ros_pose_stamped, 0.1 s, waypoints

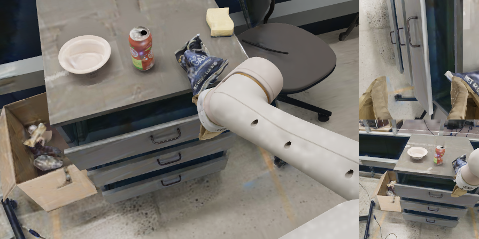R 482 -199 51, 43 2 -90, 87 -26 41, 84. Camera 171 29 682, 45 -24 -86, -47 -88 0
pose: {position: {x: 0.4824, y: -0.1990, z: 0.0505}, orientation: {x: 0.773, y: 0.595, z: 0.181, w: 0.129}}
gripper: {position: 0.0842}

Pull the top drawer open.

pose: {position: {x: 0.5051, y: -0.1687, z: -0.0327}, orientation: {x: 0.756, y: 0.602, z: 0.186, w: 0.179}}
gripper: {position: 0.0363}
